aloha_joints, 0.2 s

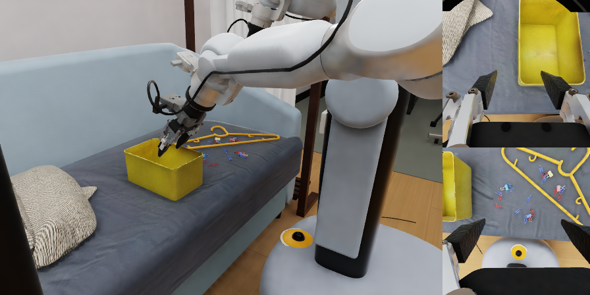R joints -18 54 -37 116 128 -20 86, 404 -41 251, 29 13 -95, 2 -99 -13, 97. L joints 87 -52 -25 -116 -51 41 -23, 379 312 155, 58 -1 -81, -1 -100 0, 61. Camera -156 846 484, 53 -75 -40, -82 -58 0
[1.510, -0.901, -0.436, -2.016, -0.894, 0.724, -0.409, 0.63, -0.306, 0.947, -0.642, 2.025, 2.229, -0.342, 1.503, 1.00]

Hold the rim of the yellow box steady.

[1.497, -0.846, -0.396, -2.015, -0.950, 0.689, -0.449, 0.62, -0.024, 0.995, -0.930, 1.945, 2.369, -0.212, 1.520, 1.00]
